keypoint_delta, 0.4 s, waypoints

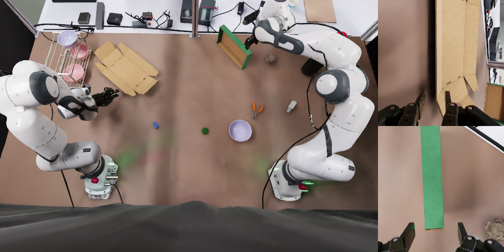R 363 1009 858, -6 99 11, 82 -1 57, 66. L -475 1160 621, 56 54 63, 36 -84 41, 33. Camera 1219, -1 95 32, 100 1 0

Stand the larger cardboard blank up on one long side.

R500500500496500498503500503 L497527529498504498501497502
